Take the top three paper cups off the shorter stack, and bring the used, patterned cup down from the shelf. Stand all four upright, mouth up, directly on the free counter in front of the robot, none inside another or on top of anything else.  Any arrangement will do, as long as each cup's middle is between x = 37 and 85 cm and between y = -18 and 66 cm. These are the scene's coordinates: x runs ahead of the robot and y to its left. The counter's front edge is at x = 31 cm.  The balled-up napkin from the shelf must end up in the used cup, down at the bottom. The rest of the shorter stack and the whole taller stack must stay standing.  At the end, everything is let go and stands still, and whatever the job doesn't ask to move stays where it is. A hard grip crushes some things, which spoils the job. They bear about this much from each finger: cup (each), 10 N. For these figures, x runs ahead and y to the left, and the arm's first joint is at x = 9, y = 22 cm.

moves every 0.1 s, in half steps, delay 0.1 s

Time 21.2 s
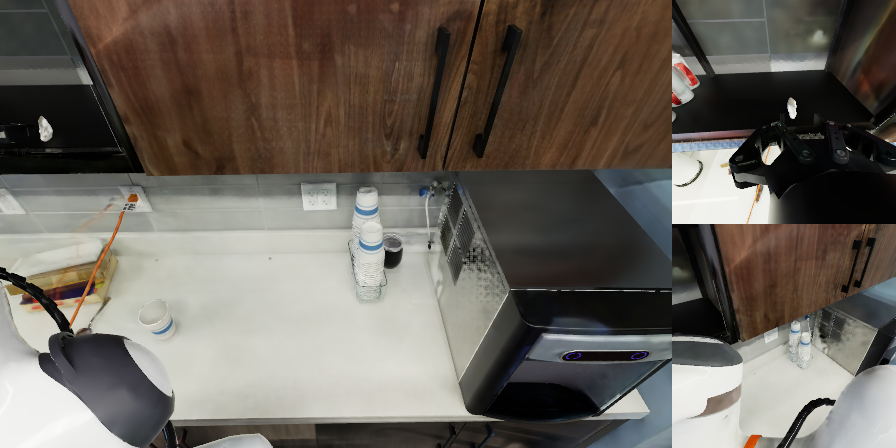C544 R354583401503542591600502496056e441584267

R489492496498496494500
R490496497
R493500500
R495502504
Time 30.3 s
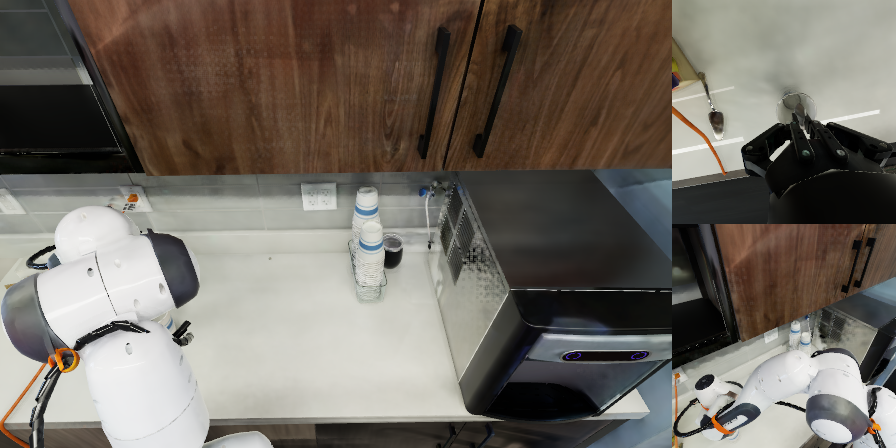C544 R366723399500600499598500481016e429597318

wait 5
R504518495
R504534495
R502548496
R502556499
R501560504
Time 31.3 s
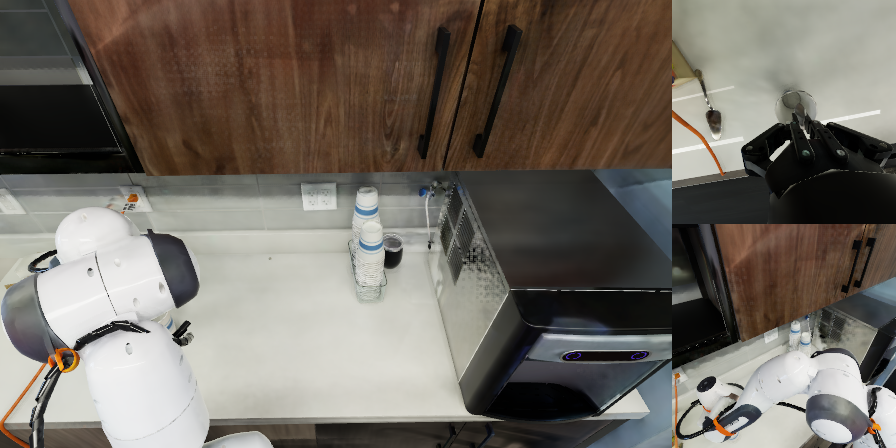C544 R366727397500600499598500481016e429598318

R500560510
R501556512
R501554514
R500552513
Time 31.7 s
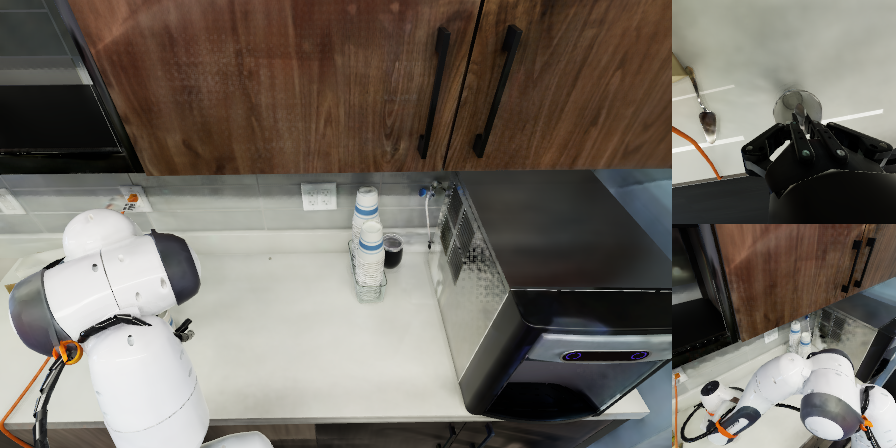C544 R366734396499600498598501481016e428600321

R500550513
R500538513
R500528513
R500518513505502496514
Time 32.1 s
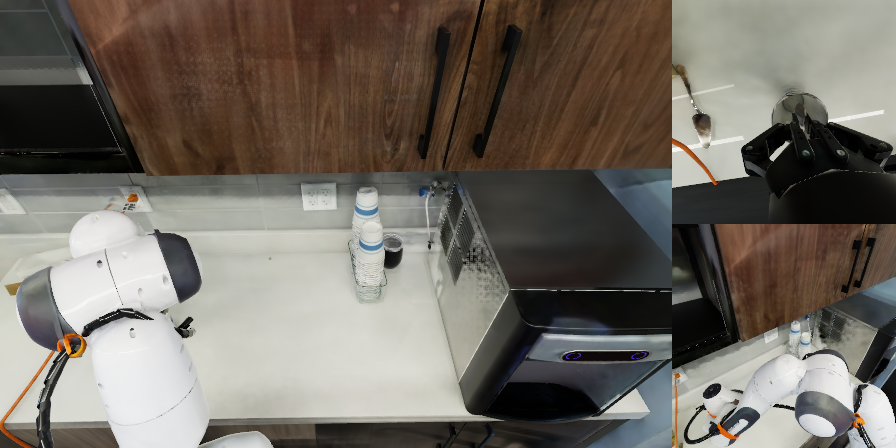C544 R367738396499600498598501482016e427602323

R500514513505502496509
R498512511502502496509
R498510507
R495506506
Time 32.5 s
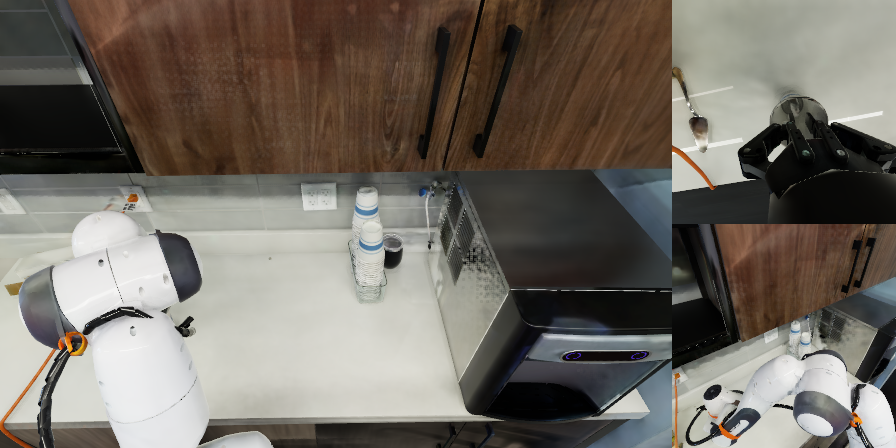C544 R367740397500600499598500481025e427602324

R494502505
R495500504
hold
hold
